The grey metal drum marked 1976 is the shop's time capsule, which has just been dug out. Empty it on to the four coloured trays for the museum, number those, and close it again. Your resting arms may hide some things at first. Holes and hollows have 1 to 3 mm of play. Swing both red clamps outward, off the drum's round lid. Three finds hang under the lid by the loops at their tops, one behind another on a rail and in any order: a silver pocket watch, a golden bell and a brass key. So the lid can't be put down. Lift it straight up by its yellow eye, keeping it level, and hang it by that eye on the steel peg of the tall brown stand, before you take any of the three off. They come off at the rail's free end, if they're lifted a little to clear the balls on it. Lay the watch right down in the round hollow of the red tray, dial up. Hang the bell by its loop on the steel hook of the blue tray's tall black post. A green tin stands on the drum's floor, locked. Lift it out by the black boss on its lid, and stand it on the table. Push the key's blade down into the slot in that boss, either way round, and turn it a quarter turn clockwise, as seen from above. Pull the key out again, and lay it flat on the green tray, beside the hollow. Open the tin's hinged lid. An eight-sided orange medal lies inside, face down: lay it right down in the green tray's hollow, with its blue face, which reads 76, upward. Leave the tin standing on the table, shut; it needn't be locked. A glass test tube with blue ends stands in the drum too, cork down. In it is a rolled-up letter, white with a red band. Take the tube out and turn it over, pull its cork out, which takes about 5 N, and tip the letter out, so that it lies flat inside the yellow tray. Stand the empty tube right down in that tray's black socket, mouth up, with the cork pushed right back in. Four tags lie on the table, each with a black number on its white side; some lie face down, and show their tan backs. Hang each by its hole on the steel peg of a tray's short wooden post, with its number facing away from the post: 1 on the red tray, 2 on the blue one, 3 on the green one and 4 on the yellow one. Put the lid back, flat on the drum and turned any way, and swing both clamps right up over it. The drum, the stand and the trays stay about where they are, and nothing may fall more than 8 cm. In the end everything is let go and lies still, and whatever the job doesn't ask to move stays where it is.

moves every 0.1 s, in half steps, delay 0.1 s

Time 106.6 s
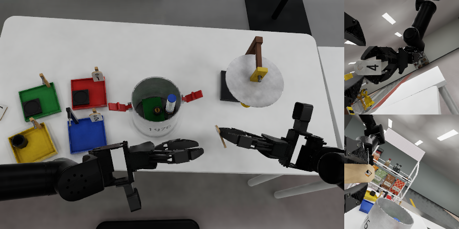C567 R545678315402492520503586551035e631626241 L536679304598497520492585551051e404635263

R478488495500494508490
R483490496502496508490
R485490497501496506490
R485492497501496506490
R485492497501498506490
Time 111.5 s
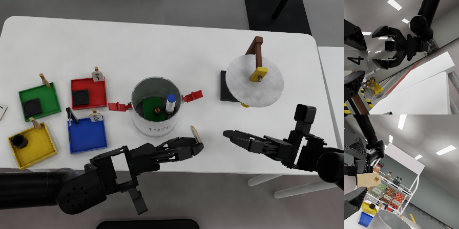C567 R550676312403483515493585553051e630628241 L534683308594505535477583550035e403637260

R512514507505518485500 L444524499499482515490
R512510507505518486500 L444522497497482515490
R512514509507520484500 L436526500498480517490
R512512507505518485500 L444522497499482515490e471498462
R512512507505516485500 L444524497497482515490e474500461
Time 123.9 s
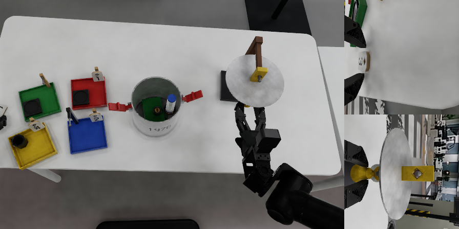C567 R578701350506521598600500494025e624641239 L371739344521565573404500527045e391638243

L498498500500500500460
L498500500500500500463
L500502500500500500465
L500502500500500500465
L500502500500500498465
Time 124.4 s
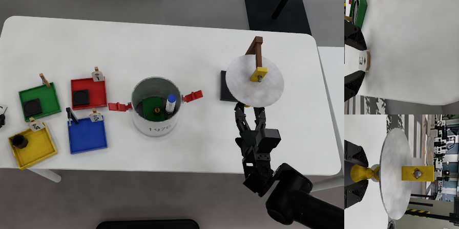C567 R578701350506521598600500494025e624641239 L370738345521564574404500527035e391639243

hold
hold
hold
hold
R500498500 L501470498
R500496500 L501440498
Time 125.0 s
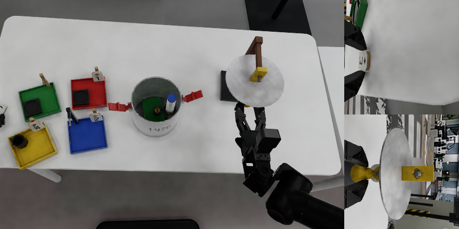C567 R578701350506521598600500494025e624641239 L370738344521564574404500527035e391638243

R498496500 L501428506
R498494500 L515450513499488488490
R498492500 L521468511495476479490
R498492492 L523468511496474474490
R498494484 L519466512496474474490
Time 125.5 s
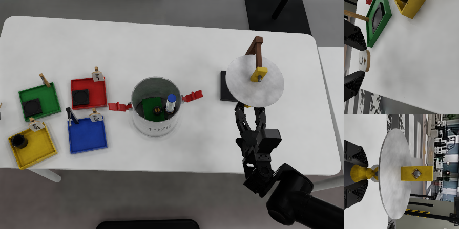C567 R578700349506521598600500494025e625641238 L372728344518565573402511515035e382626237

R497498478 L517468512495474477490
R496502476 L518466514496474476490
R495502470 L519468512496472474490
R496504464 L517470510494472475490
R494510448 L517468512496474476490
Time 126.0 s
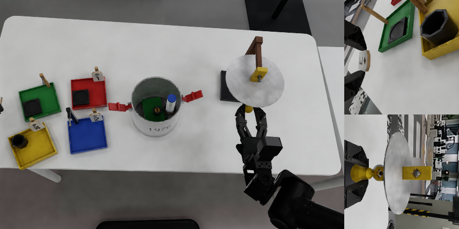C567 R578700344506520598600500494025e626640236 L376722345514567573407534487035e380622234

R495514433 L513466513496472476490
R495514454 L508478508499484486490
R496508484 L511478510499486486490
L512478509497474478490
L517476512498472476490
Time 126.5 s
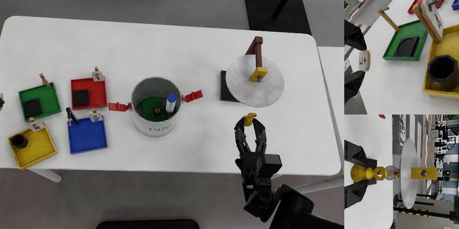C567 R577702334506521598600500494025e628639233 L380718346512568572420549467035e379619232

L521480511499472478490
L521482510497470478490
L523482509496472476490
L521482510498472476490
L519482510499470478490
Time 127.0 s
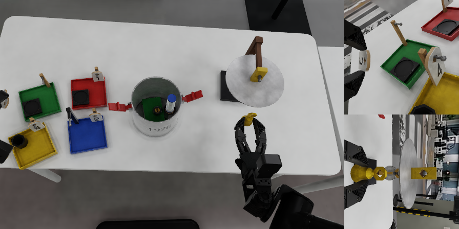C567 R577702334506521598600500494025e628639233 L386714347508569572444563446035e378618231

L521482510496470476490
L523482509498472476490
L521482511499472478490
L523484509498470476490
L523482511498470476490
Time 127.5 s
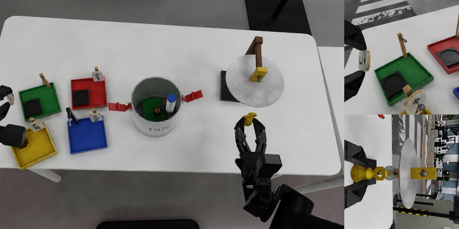C567 R577702334506521598600500494025e627639233 L391712349503570571477570432035e378618231

L523484509499470478490
L523482511501470477490
L525482511501472477490
L523482511501472477490
L521482511501470477490e508518506
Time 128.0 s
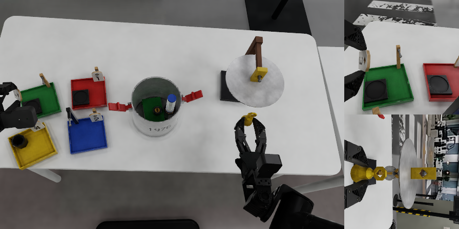C567 R577702334506521598600500494025e627639233 L397709350500571570512570429035e379620233

L521482511501470477490e508520508
L523482509500468475490
L521482510501468477490
L521480511501470479490
L517486510501470477490
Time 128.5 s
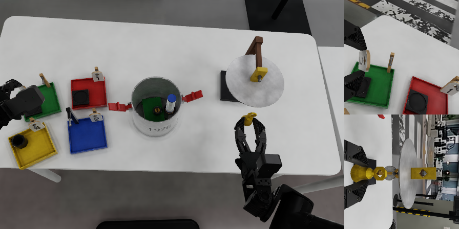C567 R577702334506521598600500494025e627639233 L404706351496573569547562437035e381624236

L515490511501470477490
L508502508501468479490
L506510509501468479490
L503518505501468479490
L501518504503468479490
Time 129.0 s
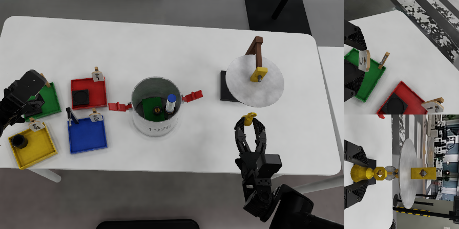C567 R577702334506521598600500494025e627639233 L409707353493574567574549454035e385630239

L500522502503468479490
L501522504501468479490
L503522505501468477490
L503520505503468477490
L503522503501466479490
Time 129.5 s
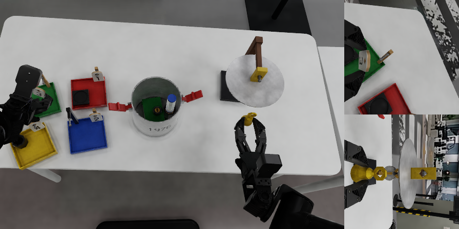C567 R577702334506521598600500494025e627639233 L412713354489574566593532480035e390639239

L502524501501466479490e530546495
L505522503503468477490e529544493
L502524501501468477490
L503524503501468477490
L507524503503468477490
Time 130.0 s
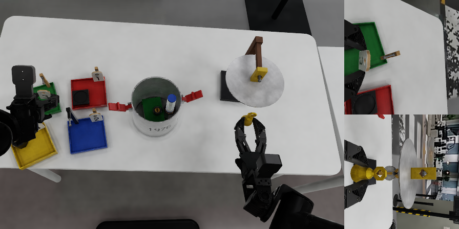C567 R577702334506521598600500494025e627639233 L414719354486576564599511508035e396649239

L497516507501478485490
L491508512499490494490
L488500519500494498490
L492498518501496498490
L493500516501496498490
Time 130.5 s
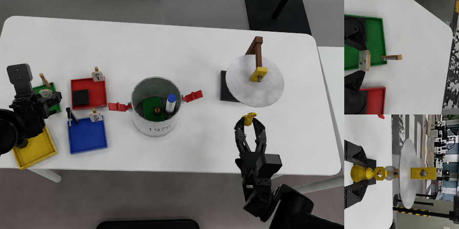C567 R577702334506521598600500494025e627639233 L414723357485577562597502522035e401653240

L491500516500496498490
L495500515500496498490
L496498509
hold
hold
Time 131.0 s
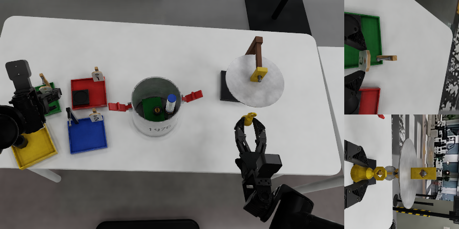C567 R577702334506521598600500494025e627639233 L413723360484577562597500525035e403653242

hold
hold
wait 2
L497498505
L494498510499502502490
L498498509
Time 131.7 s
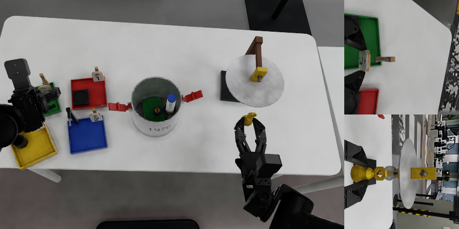C567 R577702334506521598600500494025e627639233 L412723360484577562597501525035e403653243

L500498510
L499500513
L498500509
L500502508
L499502513
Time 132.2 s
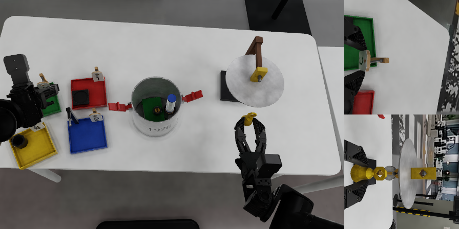C567 R577702334506521598600500494025e627639233 L411722363483577561597501524035e403652245

L498500511
L498500511
L497500513
L498500511
hold
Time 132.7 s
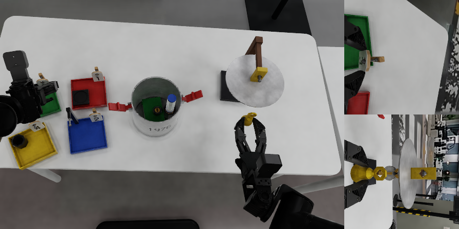C567 R577702334506521598600500494025e628639233 L410722366483577562597501524035e404651248

L504502499
L504502499
L504502499
L504502499
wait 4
R485490487497484497490 L499502504500498500490
R468478477497468495490 L497502507
R468472470497464495490 L494502510500496500490
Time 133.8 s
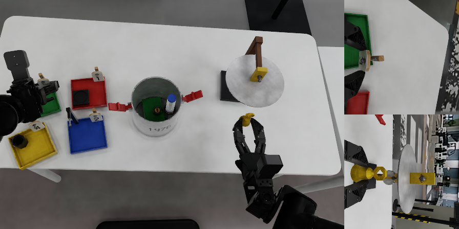C567 R574700333498522598600499502025e629636232 L411723366484577561597501524035e405651248

R467474471497464495490 L492502510
R467474471496466493490 L496502507
R467474473496466493490 L497500503
R462476476497464495490 L499498502500498500514
R462480480497464495490 L499498502500498500511
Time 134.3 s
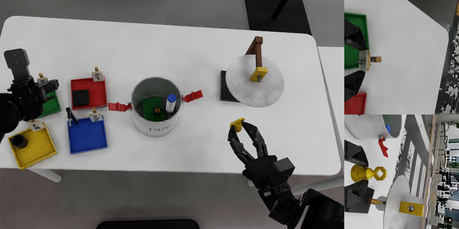C567 R564693325467526591593495535025e636623228 L410724367483577561597501526035e406651250

R460486487499464494490 L498498500502498500509
R459488493499466494490 L496496499500498500505
R457492493498466492490 L501482485
R458492495498466492490 L504462474
R456492498497466495490 L507456470
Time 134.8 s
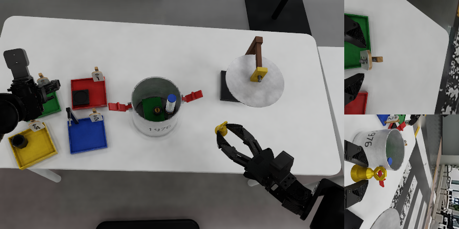C567 R551691321440530574576492565025e637617228 L410721366482578560596501527045e405651248

R458492497497466495490 L509458469
R461490499499470494490 L527458467506512499500
R467492499499474494490 L543458465512522497500
R471494501499478496490 L548466466511522495500
R471494501499478496490 L550466466511522495500
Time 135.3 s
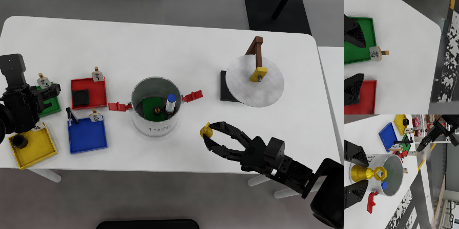C567 R540689319423536553553491584025e636618231 L417710358489575566598499518045e397650238

R469494497499474496490 L551462463511524495500
R471494501499478496490 L548466466509522496500
R471496501499478496490 L550470466511522495500
R469494497499474496490 L554470461511524495500
R471494501499478496490 L550476460510522498500
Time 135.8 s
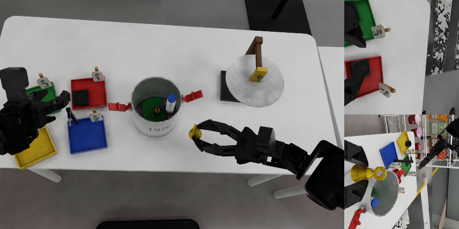C567 R531688317414539533532491594025e634621236 L429702349507568573600494496045e390646228

R472494502499478496490 L551476463512522497500
R469494499499476496490 L556478460511522495500
R471494501499478496490e481526523 L552482459509522496500
R471494499497478497490e479528525 L554482459509522496500
R470496497497478497490 L556480458509522496500
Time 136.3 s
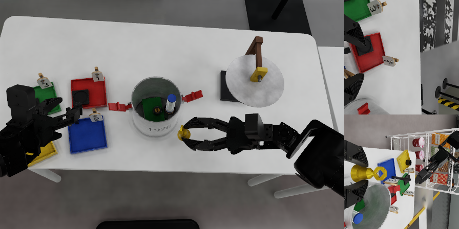C567 R523687316410543513510492599025e630627244 L443696340524560576597492476045e385640219

R473498498499478496490 L554480461509522496500
R471494501499478496490 L553480461511522495500
R469496499497476497490 L556480458511524495500
R471496499497478497490 L554482457509522496500
R471500499497478497490 L552480459509522496500e496492482
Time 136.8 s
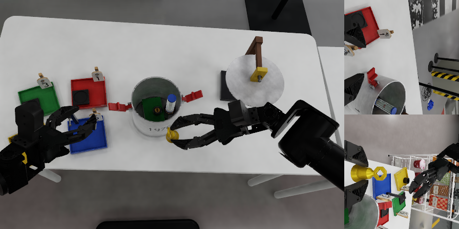C567 R514686314411546492488494599024e623632253 L457690330542551575589492455045e381635214

R470500495497476497490 L556480458509524496500e498494484
R470500495499478496490 L553480461509520496500
R472500496499476496490 L553478461509522496500
R470500493497474497490 L557478456511524493500
R470500495497478497490 L552480459509522496500
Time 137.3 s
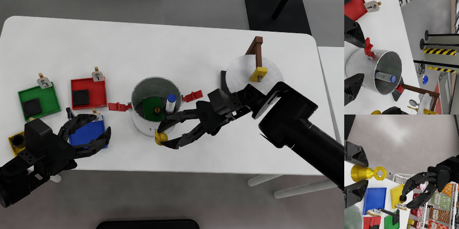C567 R507686311417548471466497594024e612635263 L470685320559542569578494437045e380632211

R472502494497478497490 L554482457507522496500
R472502494499476496490 L554476461511522495500
R472502496499478496490 L551478463509520494500
R484500500498488499490 L531488476503512495500
R496502501 L525488482503510497500
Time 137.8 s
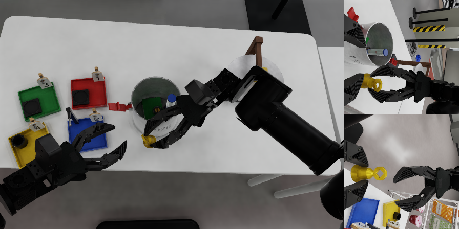C567 R499686309426550454447500585024e601636272 L483680311572535560564497424045e380632210

L528486481506512499500
L528484481505510497500
L523486484505508497500
L517490486503508497500
L516492488501506498500
